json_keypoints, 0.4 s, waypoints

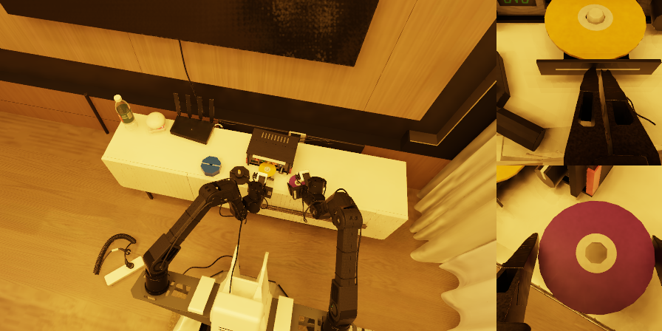R 484 -116 58, 72 40 -57, 49 -87 -1, 80. L 478 34 26, 91 -6 -41, -6 -100 0, 0. Camera -202 -51 1320, 49 12 -86, 24 -97 1
{"right": {"points": [397.8, -165.0, 126.3, 459.3, -73.1, 58.2, 507.9, -159.9, 57.6]}, "left": {"points": [368.5, 41.4, 74.6, 477.3, 24.5, 25.9, 478.6, 44.4, 25.9]}}

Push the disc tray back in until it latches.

{"right": {"points": [397.7, -165.0, 126.3, 469.1, -90.6, 58.1, 498.0, -142.2, 57.7]}, "left": {"points": [412.0, 41.0, 70.2, 523.1, 24.7, 26.8, 524.2, 44.7, 26.7]}}
